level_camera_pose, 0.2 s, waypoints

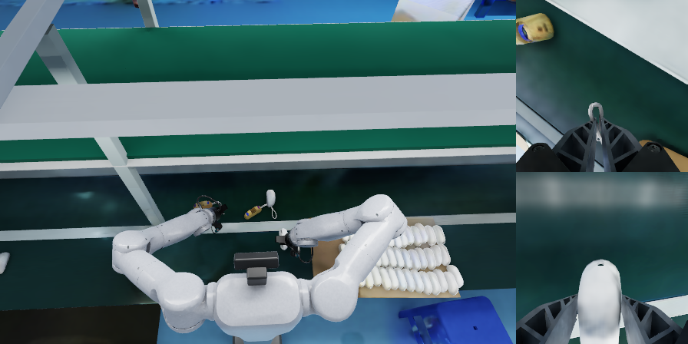R 122 1315 498, -28 94 22, -96 -27 -6, 30. L -175 1333 670, 28 75 59, -80 53 -29, 3. Camera 1390, 0 83 55, 100 0 0
R531829374472594522404473494030 L456833417528575559420553471003

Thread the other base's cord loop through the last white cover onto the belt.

R528828377468592522405468496016 L456834416534572560426560470000
